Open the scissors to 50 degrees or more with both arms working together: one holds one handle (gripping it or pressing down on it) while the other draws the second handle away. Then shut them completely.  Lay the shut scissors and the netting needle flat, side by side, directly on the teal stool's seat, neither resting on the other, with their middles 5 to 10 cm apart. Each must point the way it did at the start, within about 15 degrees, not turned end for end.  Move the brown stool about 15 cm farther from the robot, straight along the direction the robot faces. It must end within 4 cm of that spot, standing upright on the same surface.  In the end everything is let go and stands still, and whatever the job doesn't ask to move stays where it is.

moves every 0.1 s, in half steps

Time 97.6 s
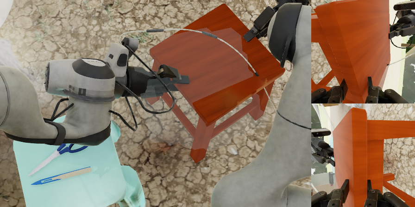C568 R563779409426544449536590525035e579685355 L520780378588545516543411510037e416669297

L505510508505502498490
L505510508505502498490
R500502500498500499514 L504508506505502498514
R500502500498500499512 L503506503505502498509
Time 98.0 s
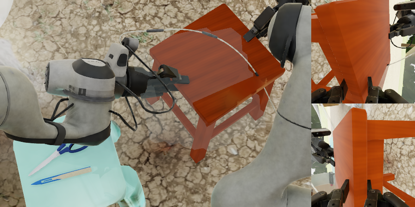C568 R563779409426544449536590525037e579685355 L520779378588545516543410510040e416669297

R500502500498500499538 L503506503505502498535
R503502499498500499532 L501508503505502498529
R509504499499502497525 L497510501505502498524
R513504499499502497513 L493514502503502499512
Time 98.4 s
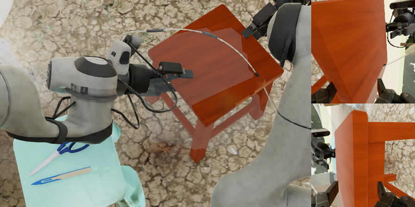C568 R562779409426543448535590525072e579685355 L522777378588544516543410508072e416669297

R513502499 L488522498
R511502500 L487524495
R507502498 L489522496
L489522494
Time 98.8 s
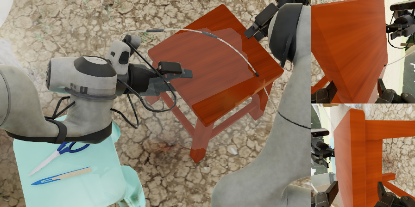C568 R563780409426544449536590524072e580685355 L522778379588544517543410508073e416669297

L491520495
L496514494
L500506496
R510490508 L487488495
